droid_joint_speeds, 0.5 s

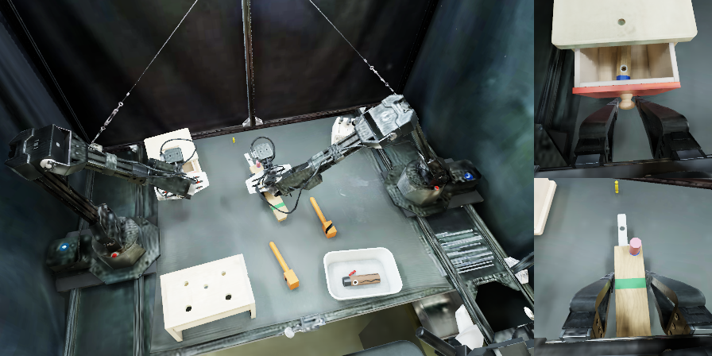R joints -1 34 1 -59 60 113, 159 25 38, 74 14 -65, 20 -98 1, 42. L joints 5 -10 55 48 58 -125, 149 281 57, 62 10 -78, 15 -99 -1, 23. Camera -510 150 905, 60 -13 -79, -22 -97 -1

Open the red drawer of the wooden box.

[0.00, 0.00, 0.00, 0.00, 0.00, 0.00, 0.58, -0.32, 0.04, -0.04, -0.15, 0.16, -0.18, 0.92]
